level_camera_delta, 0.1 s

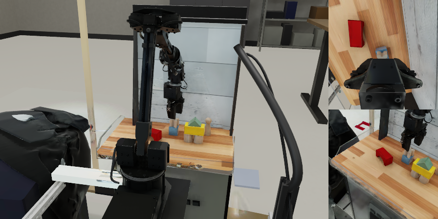R 39 373 845, 1 100 2, 44 -2 90, 45. Camera 451, 0 39 92, 100 -1 0

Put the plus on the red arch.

R498502499498500500499
